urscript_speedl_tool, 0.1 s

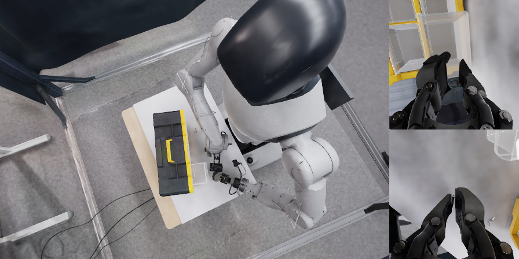R 92 1169 114, -1 99 -11, -100 -1 3, 4. L 107 1177 -17, -92 21 32, 20 98 -7, 10. Camera 1244, -1 98 21, 100 1 0

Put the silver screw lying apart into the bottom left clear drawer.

speedl(in_tool([0.096, 0.007, -0.104, -0.01, -0.19, -0.27]), a=5) # right
rq_move(255) # right
speedl(in_tool([0.000, 0.000, 0.000, 0.00, 0.00, 0.00]), a=5) # left
rq_move(234) # left
